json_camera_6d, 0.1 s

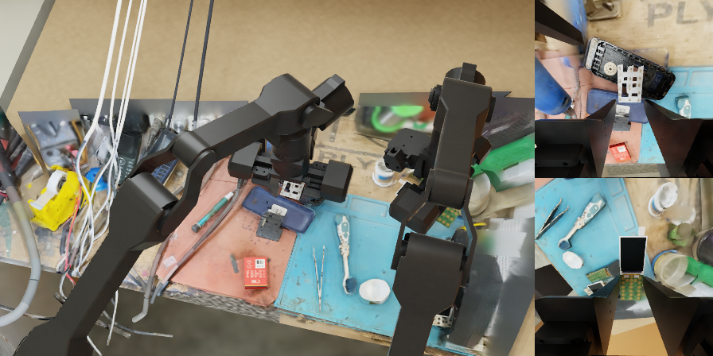R 251 40 1316, 0 56 83, 62 -65 44, 31. L 36 27 1406, 1 54 84, 96 23 -16, 40. Camera 1219, 0 -56 -83
{"right": {"position": [0.251, 0.040, 1.316], "rotation": [-0.787, -0.510, 0.347, 0.617, -0.652, 0.440], "gripper": 0.031}, "left": {"position": [0.036, 0.027, 1.406], "rotation": [0.280, -0.807, 0.520, 0.960, 0.233, -0.156], "gripper": 0.040}}

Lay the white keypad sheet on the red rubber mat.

{"right": {"position": [0.251, 0.041, 1.316], "rotation": [-0.787, -0.510, 0.347, 0.617, -0.652, 0.441], "gripper": 0.025}, "left": {"position": [0.036, 0.029, 1.409], "rotation": [0.280, -0.808, 0.518, 0.960, 0.235, -0.152], "gripper": 0.039}}
